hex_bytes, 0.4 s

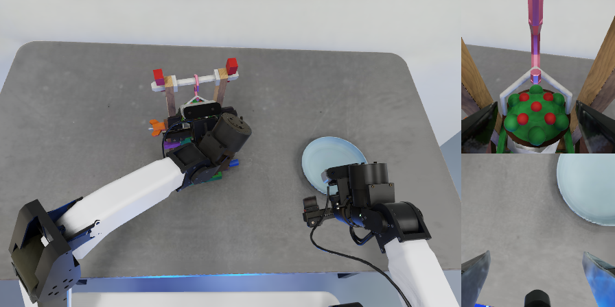R 267 676 247, -9 91 41, 98 0 22, 81. L -29 606 440, -23 37 90, 97 -1 25, 70. Camera 842, 7 88 48, 100 -8 0

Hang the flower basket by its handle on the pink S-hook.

8008008008008008000B77FE7ED71F8117ED824291
